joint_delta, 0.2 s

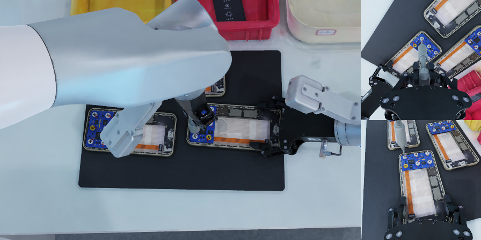R joints 30 43 -51 -85 27 9 47, 424 -63 24, 17 83 -54, 98 -20 1, 63. L joints -119 10 133 -87 45 -58 -9, 413 51 117, 0 -2 -100, 75 66 -1, 15. Camera 154 -1 861, 32 9 -94, 4 -100 -8

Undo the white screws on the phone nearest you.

R499498498502497504496499 L478474543501339539406485
